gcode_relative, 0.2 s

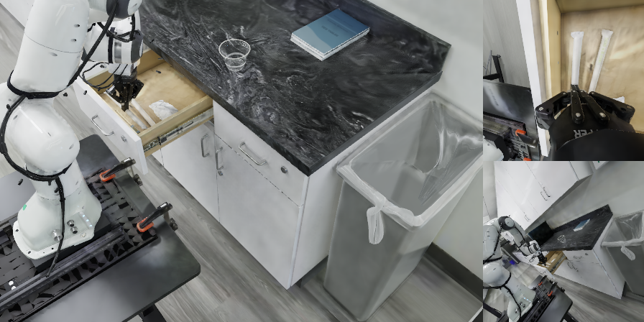R 326 321 -99, -22 -1 -98, 98 5 -22, 4. Camera -106 -845 1008, 40 51 -76, 79 -62 0

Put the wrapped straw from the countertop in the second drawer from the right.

G91 G1 X-2.2 Y-0.4 Z-9.3 A0.0 B0.0 C0.0 S0.0
